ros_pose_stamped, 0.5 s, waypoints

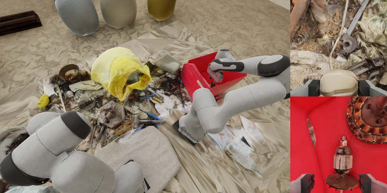R 146 -773 133, -31 16 -94, 79 -50 -35, 60. L 449 400 115, 0 5 -100, 47 -88 -4, 46. Camera 35 117 1051, 35 -27 -90, -61 -79 0
right_pose: {position: {x: 0.1461, y: -0.7727, z: 0.1326}, orientation: {x: -0.862, y: -0.476, z: 0.098, w: 0.146}}
right_gripper: {position: 0.0597}
left_pose: {position: {x: 0.4491, y: 0.3997, z: 0.1148}, orientation: {x: -0.970, y: -0.241, z: -0.003, w: 0.023}}
left_gripper: {position: 0.0460}

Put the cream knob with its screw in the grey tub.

right_pose: {position: {x: 0.1437, y: -0.7706, z: 0.2214}, orientation: {x: -0.859, y: -0.482, z: 0.098, w: 0.143}}
right_gripper: {position: 0.0605}
left_pose: {position: {x: 0.4734, y: 0.4480, z: 0.1508}, orientation: {x: -0.978, y: -0.204, z: -0.016, w: 0.029}}
left_gripper: {position: 0.0414}
